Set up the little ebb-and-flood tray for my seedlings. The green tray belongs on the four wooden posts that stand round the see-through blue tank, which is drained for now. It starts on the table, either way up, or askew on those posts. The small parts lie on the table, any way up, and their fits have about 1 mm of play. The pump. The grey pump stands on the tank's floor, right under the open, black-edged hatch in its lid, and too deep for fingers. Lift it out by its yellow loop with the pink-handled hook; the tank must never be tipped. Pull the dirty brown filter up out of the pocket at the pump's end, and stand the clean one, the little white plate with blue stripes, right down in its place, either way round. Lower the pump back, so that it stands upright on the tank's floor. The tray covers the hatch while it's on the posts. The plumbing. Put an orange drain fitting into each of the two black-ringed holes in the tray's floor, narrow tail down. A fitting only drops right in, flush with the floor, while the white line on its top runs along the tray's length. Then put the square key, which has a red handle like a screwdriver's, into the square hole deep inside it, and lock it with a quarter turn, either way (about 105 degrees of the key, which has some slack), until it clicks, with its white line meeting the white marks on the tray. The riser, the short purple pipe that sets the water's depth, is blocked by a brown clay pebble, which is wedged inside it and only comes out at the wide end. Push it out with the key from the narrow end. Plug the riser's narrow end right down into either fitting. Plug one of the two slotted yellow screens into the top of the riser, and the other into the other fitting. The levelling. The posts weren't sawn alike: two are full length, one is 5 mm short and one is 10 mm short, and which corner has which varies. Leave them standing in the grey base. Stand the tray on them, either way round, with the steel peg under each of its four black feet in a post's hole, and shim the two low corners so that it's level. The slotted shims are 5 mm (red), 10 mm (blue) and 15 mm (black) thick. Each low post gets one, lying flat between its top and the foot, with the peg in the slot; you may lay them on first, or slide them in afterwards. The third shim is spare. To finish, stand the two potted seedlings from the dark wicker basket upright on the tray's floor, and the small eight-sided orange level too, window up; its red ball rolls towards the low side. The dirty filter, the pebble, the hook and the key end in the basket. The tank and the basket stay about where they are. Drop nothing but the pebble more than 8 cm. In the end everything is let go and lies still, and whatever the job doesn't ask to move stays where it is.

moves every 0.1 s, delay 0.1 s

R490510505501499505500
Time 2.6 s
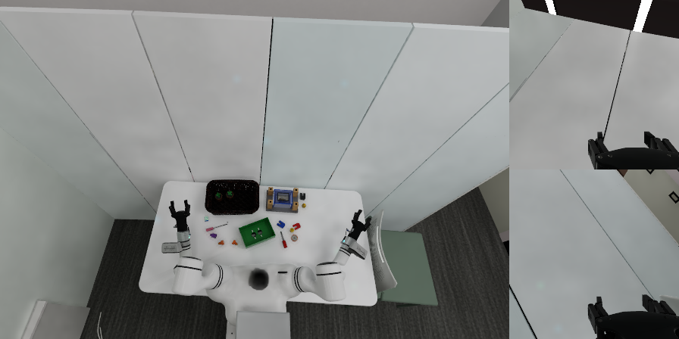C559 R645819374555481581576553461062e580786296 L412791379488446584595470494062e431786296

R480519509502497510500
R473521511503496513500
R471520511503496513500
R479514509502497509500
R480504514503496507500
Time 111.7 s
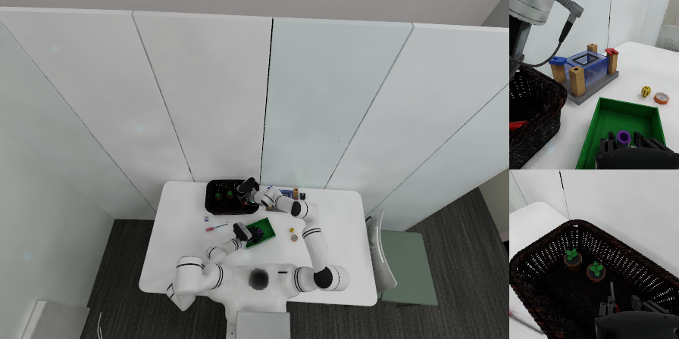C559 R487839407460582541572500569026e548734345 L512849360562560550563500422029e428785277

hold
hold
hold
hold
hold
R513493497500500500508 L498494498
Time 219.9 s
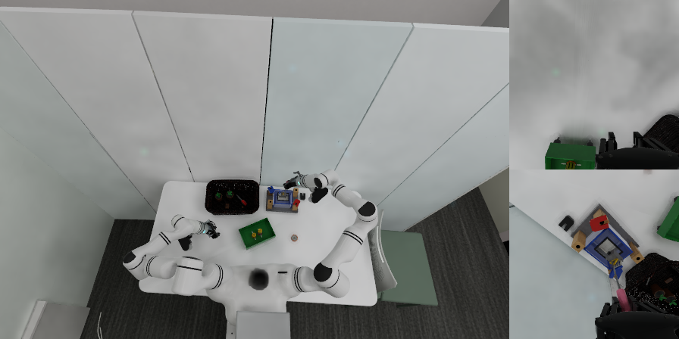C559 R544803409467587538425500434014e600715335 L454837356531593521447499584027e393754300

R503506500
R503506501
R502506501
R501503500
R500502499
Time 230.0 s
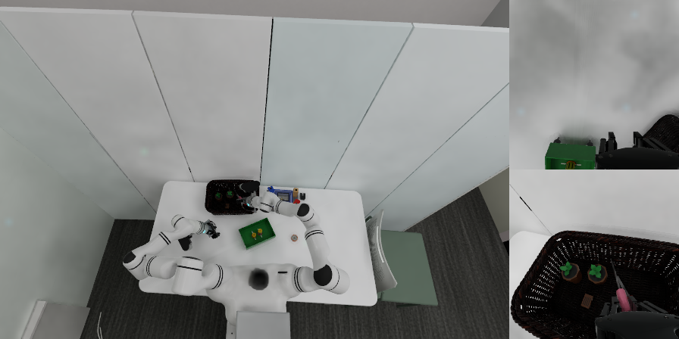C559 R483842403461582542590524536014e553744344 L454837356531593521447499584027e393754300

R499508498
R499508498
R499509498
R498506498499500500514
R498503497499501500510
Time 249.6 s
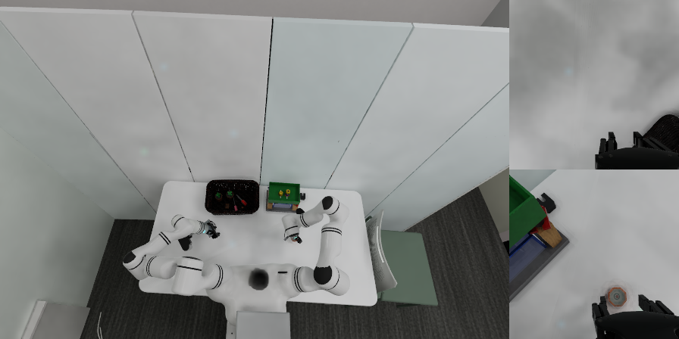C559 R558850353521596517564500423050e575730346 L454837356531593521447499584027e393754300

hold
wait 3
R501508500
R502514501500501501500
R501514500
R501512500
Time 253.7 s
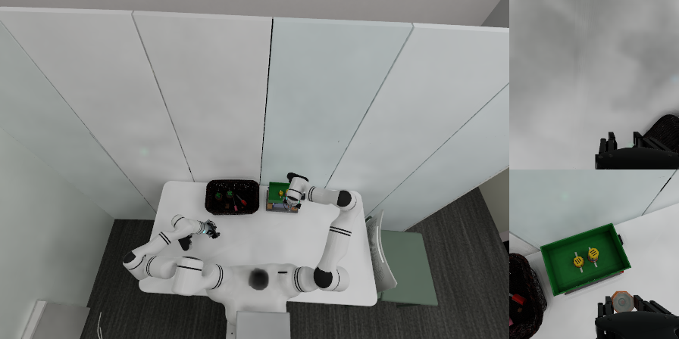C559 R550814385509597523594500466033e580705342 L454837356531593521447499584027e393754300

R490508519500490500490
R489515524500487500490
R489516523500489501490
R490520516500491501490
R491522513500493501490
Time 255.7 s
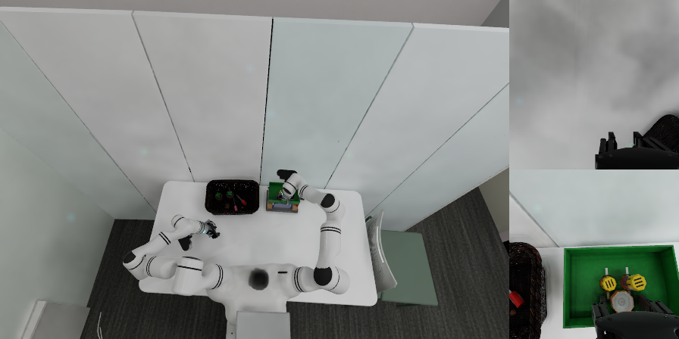C559 R544833401502597525600500493051e573725347 L454837356531593521447499584027e393754300

R499499501
hold
hold
hold
hold
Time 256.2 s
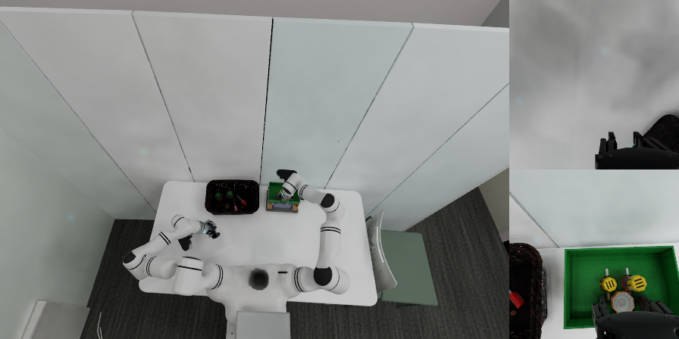C559 R544833401502597525600500493051e573725347 L454837356531593521447499584027e393754300

hold
hold
hold
hold
hold
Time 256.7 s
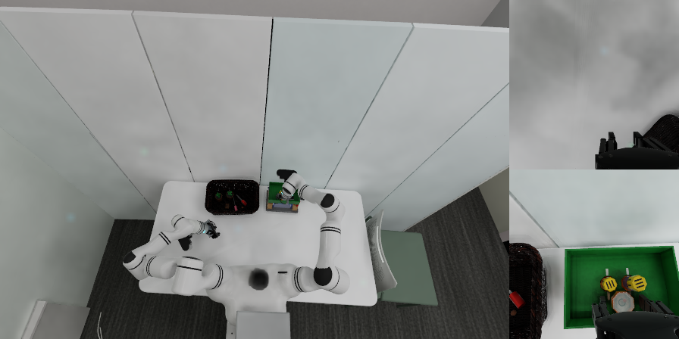C559 R544833401502597525600500493051e573725347 L454837356531593521447499584027e393754300

hold
hold
hold
hold
hold
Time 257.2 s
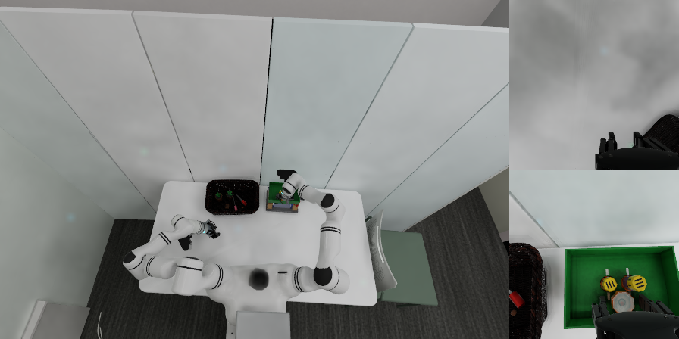C559 R544833401502597525600500493051e573725347 L454837356531593521447499584027e393754300

hold
hold
hold
hold
hold
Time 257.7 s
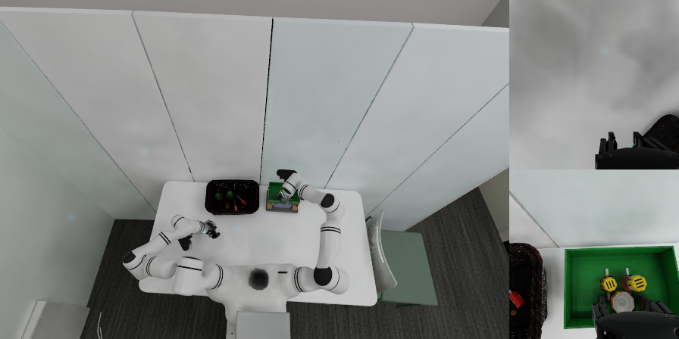C559 R544833401502597525600500493051e573725347 L454837356531593521447499584027e393754300

hold
hold
hold
hold
hold
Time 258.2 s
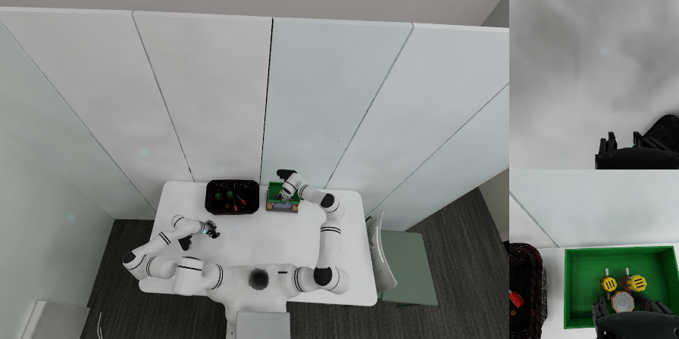C559 R544833401502597525600500493051e573725347 L454837356531593521447499584027e393754300

hold
hold
hold
hold
hold
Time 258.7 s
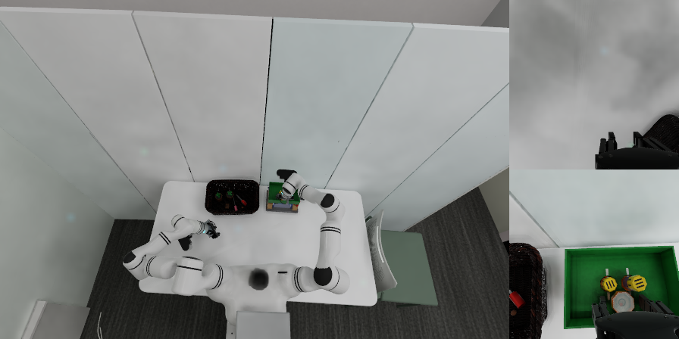C559 R544833401502597525600500493051e573725347 L454837356531593521447499584027e393754300

hold
hold
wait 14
R499486498 L503487511502493501528
R499473497 L505474523504485502528
R506461498 L508468529507484502519
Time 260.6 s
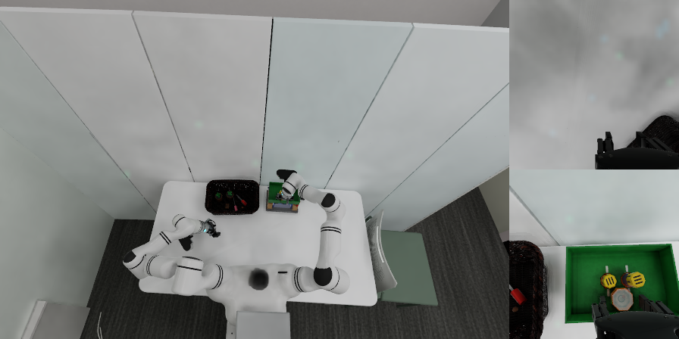C559 R543830400502597525600500493051e574723347 L455834359528593524439497579044e394754301

R514457496 L507471528507485502500
R526469495 L507477524506487501500
R534482495500500500500 L506482521505489501500
R538491492 L506485518504490501500
R524494496 L505490512503495500500
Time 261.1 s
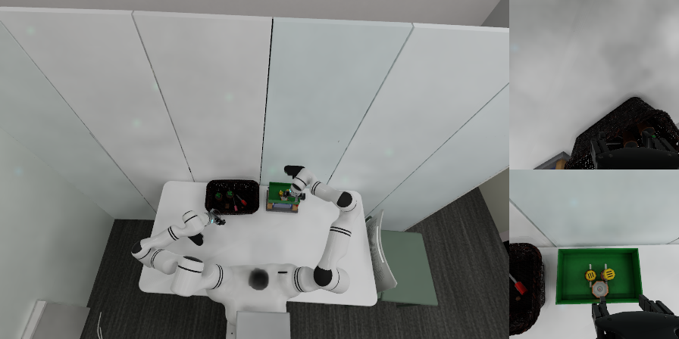C559 R553816396502597524600499495051e584712343 L458822371517590539420489560055e398756311

R522503496499500501500 L505492511504495500500
R527511493 L503493514504491500500
R537515490498500500500 L507491517505490500500
R525509494 L505494511503494500500
R521513495 L506496511504494499500
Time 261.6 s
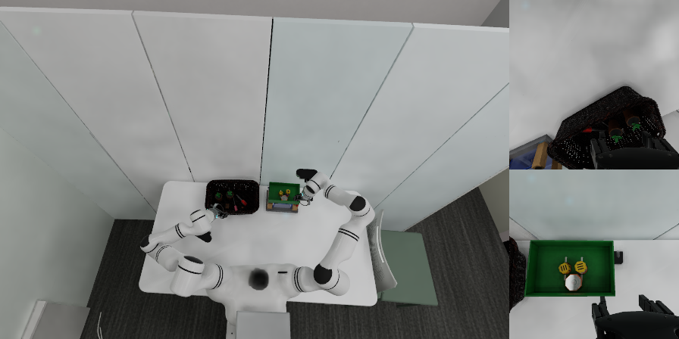C559 R566819392501597522600499497051e594712338 L459818378511587548413486546055e404760317

R522519494499500501500 L504497515505491499500
R531525491498500500500 L506497517505490499500
R521516495 L505498511503494500500
R516520495 L505501511504494499500
R515526497 L504504515505491499500
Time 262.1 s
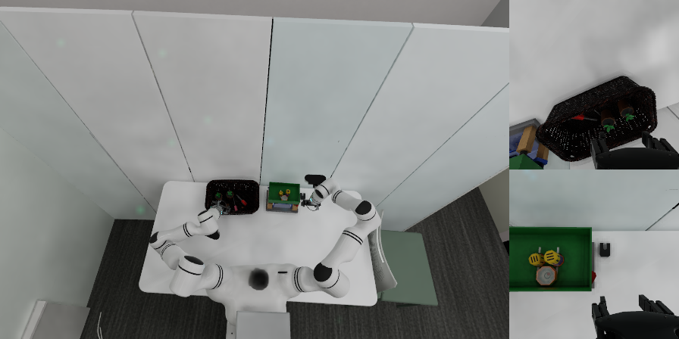C559 R576827389500598521600500497051e600716335 L461816384505583555407484532055e410764321

R520534492 L506505516505490499500
R512523495 L506502511504494499500
R504510497 L506507515506492498500
R499502501 L506513523508487497500
L510520524509486496500
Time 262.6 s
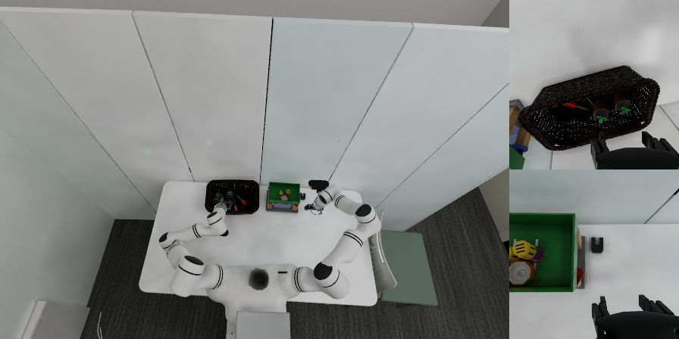C559 R582837387501598521600500497051e602722334 L463819393496577563402484513055e418770321

L510523525511487496500e531523490
L508515514506493497500e519515492
L507516511505493497500
L505518517508491497500
L508521514507493498500
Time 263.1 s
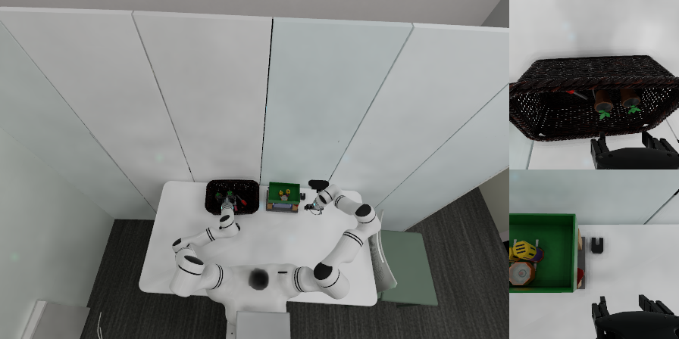C559 R582837387501598521600500497051e602722334 L465829403487568572401490491055e429778318

L507510507503497498500
L506508506503497498500e505497508
L504509509504496498500e506496510
L502508510504497500500
L503506508503497500500
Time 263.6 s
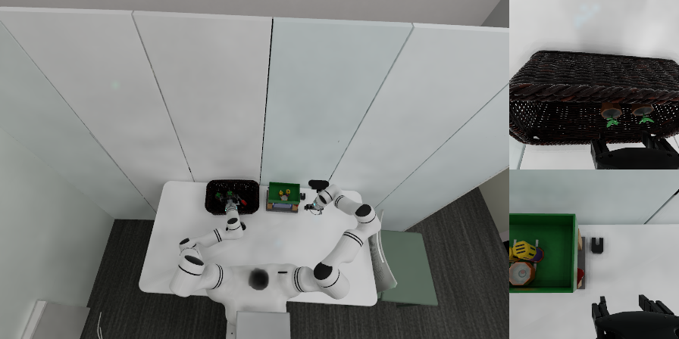C559 R582837387501598521600500497051e602722334 L467835408482563576402494482055e435779319

L506506505502498499500
L505504504e503496508
L503504504502499499500e501494510
L500503505
L501502505502499500500
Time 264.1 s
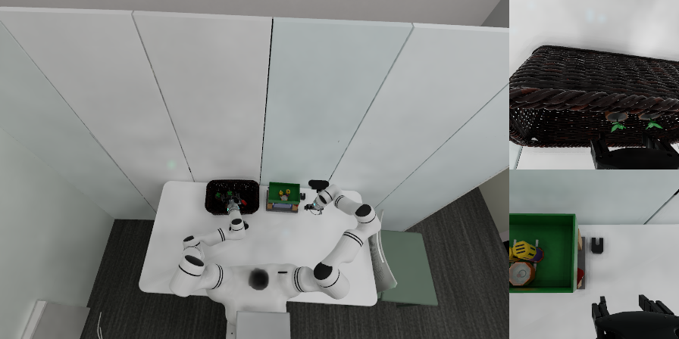C559 R582837387501598521600500497051e602722334 L468839410481561577403497478055e438778321

L502503504502498499500
L504503502
L503500501e500495508
L502499501e498494508
L499498502
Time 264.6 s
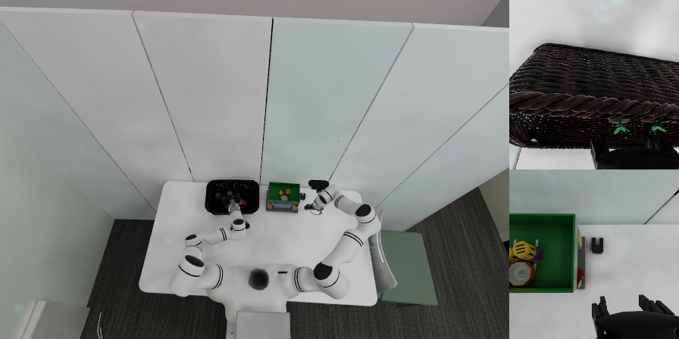C559 R582837387501598521600500497051e602722334 L469840411480560578403498476055e440778322

hold
hold
hold
hold
hold
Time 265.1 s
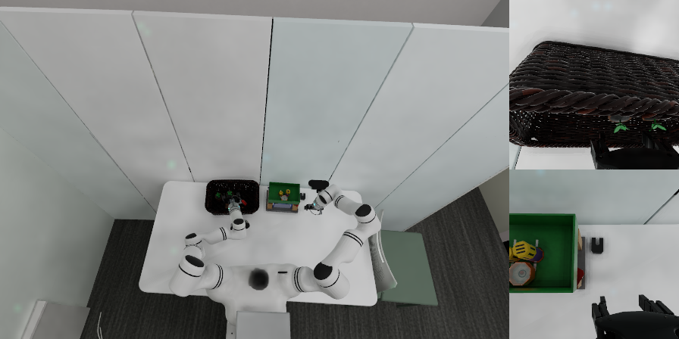C559 R582837387501598521600500497051e602722334 L469839411480559578403498476055e439777323

hold
hold
L498507503
L497513506
L499512506
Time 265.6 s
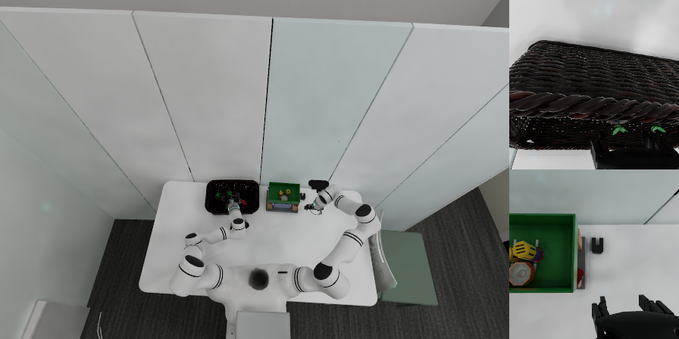C559 R582837387501598521600500497051e602722334 L467841412479559578403498475055e440777323

L503509505
L502508504
L502507503e504495508
L503505503e503494510
L501503504
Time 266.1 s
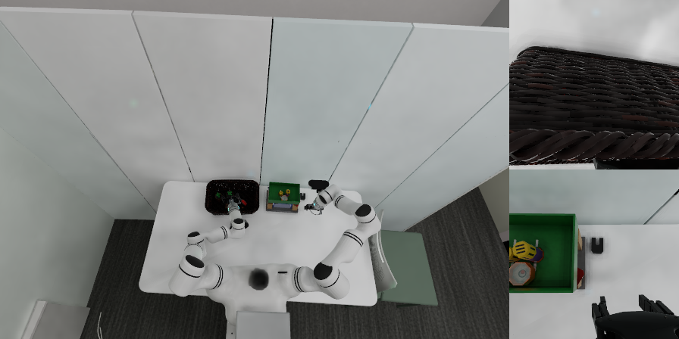C559 R582837387501598521600500497051e602722334 L467846414479560578403498476055e442776325

L500502503
L501503502
L502504502
L502505502
L503503501501500500460e503496506
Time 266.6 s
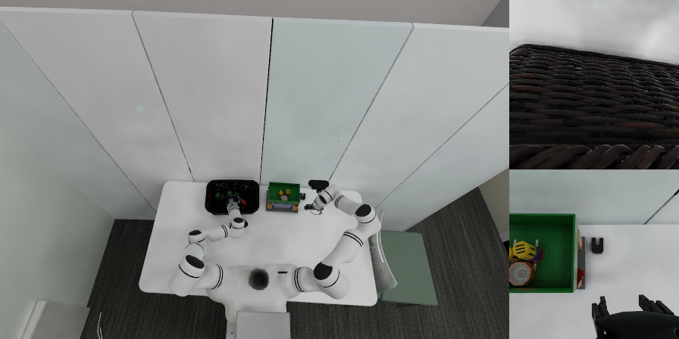C559 R582837387501598521600500497051e602722334 L466848416479559578403498476055e442775326

L503500500501500500460e502496506
L502498501500501500460
L500499501500500500460
L500500500500500500460
hold
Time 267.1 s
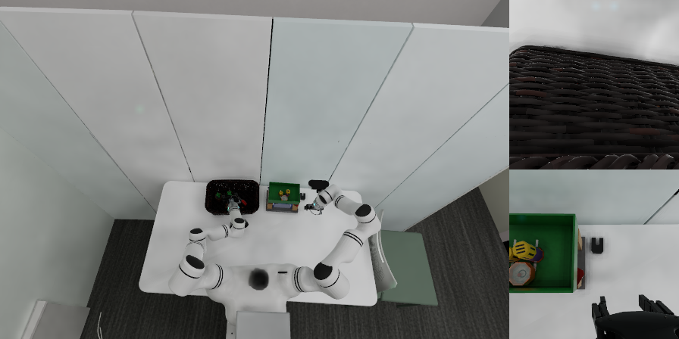C559 R582837387501598521600500497051e602722334 L467848416479559578403498476043e443774328

hold
hold
hold
hold
hold
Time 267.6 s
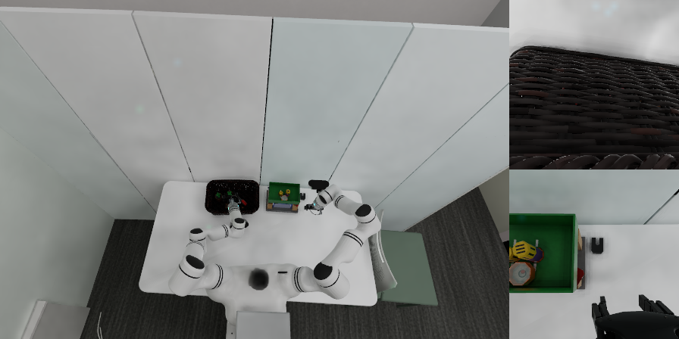C559 R582837387501598521600500497051e602722334 L467848416479559578403498476043e443774328

hold
hold
hold
L500489500
L500477500
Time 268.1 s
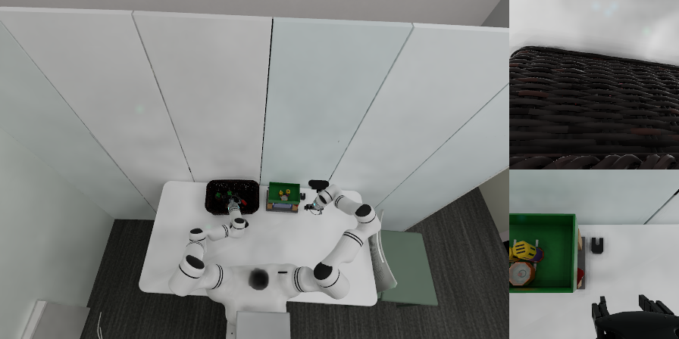C559 R582837387501598521600500497051e602722334 L467848416480559578403498476043e443774328

L503466501
L506461501
L520456501501501500490
L527455500500502501490
L536457500500507500490
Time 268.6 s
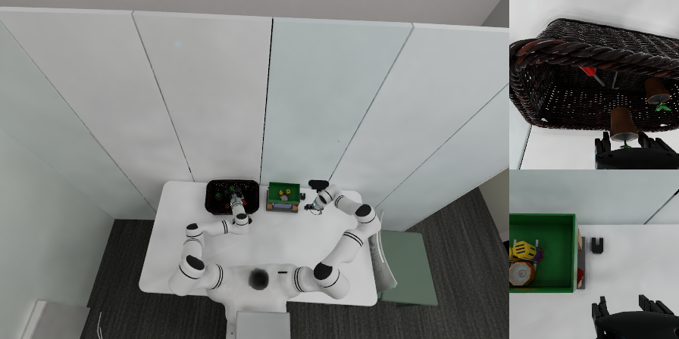C559 R582837387501598521600500497051e602722334 L473829415480559578403498477043e440770332

L540459500500510500490
L539466500500514500490
L542470500501517500490
L537477500500516500490
L535480501500515499490
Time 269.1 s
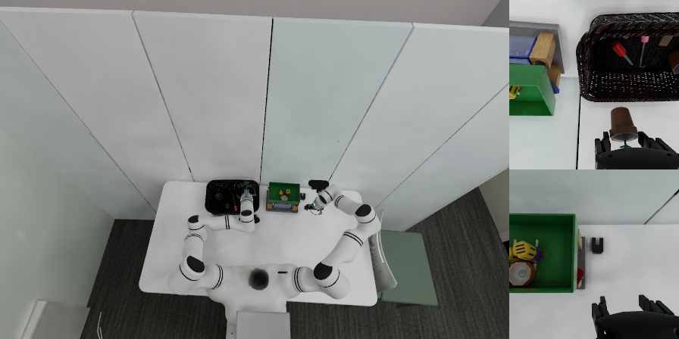C559 R582837387501598521600500497051e602722334 L494812413498559580400498500043e443763338

L527485501500512499490
L528487500500512500490
L532487499500514500490
L528488500500512500490
L527490500500512500490
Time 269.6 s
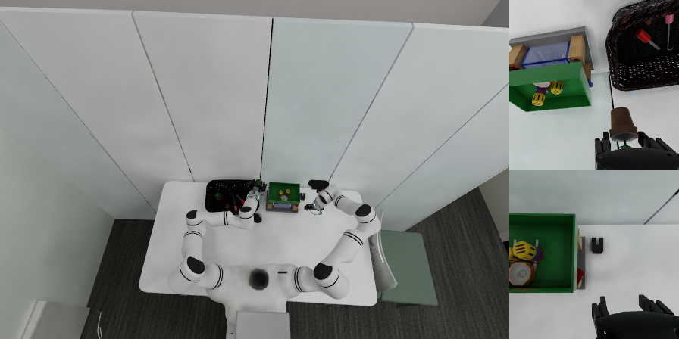C559 R582837387501598521600500497051e602722334 L510805412518560578403498524043e442758342

L532491499500515500490
L527492500500512499490
L527493501500511499490
L533494500499514500490
L528495499500512500490
